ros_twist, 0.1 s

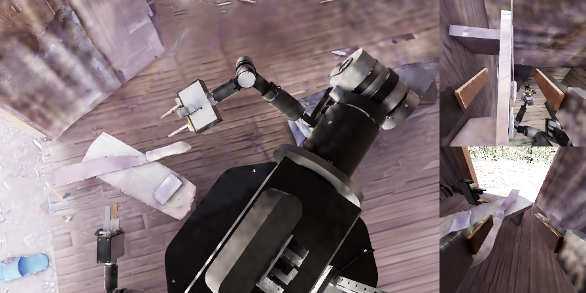R 425 -161 272, 45 78 -43, 88 -46 10, 55. L 437 165 134, 61 -78 13, -4 14 99, 62. Camera 90 16 1359, 14 -20 -97, -80 -59 0

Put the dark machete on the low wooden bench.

right_twist: {linear: {x: -0.006, y: -0.200, z: 0.075}, angular: {x: 0.01, y: 0.00, z: 0.37}}
right_gripper: {position: 0.055}
left_twist: {linear: {x: 0.000, y: 0.000, z: 0.000}, angular: {x: 0.00, y: 0.00, z: 0.00}}
left_gripper: {position: 0.063}
